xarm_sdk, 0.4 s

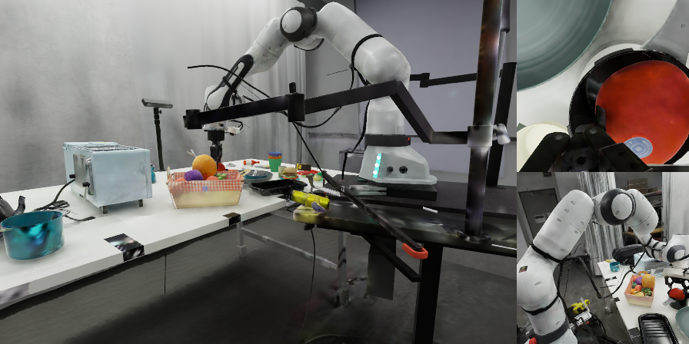R 674 -52 98, -2 1 -100, -38 93 2, 64. Camera -40 1002 310, 43 -89 -19, -90 -43 0
arm.set_servo_cartesian([673.6, -52.4, 98.1, 178.7, -0.8, -157.8])
arm.set_gripper_position(616)

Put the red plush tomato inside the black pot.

arm.set_servo_cartesian([679.5, -55.1, 75.5, 180.2, -0.3, -157.3])
arm.set_gripper_position(236)
